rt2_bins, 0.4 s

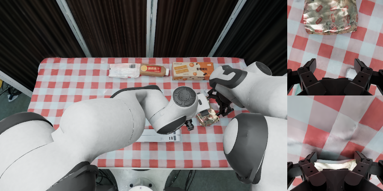R 496 -388 18, -13 25 -96, -90 -44 0, 78. L 424 -232 80, 9 -22 -97, -95 -31 -2, 78. Camera 187 -48 897, 39 2 -92, 2 -100 -1

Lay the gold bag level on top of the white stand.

0 128 128 128 128 128 128 20 134 116 124 124 127 134 20
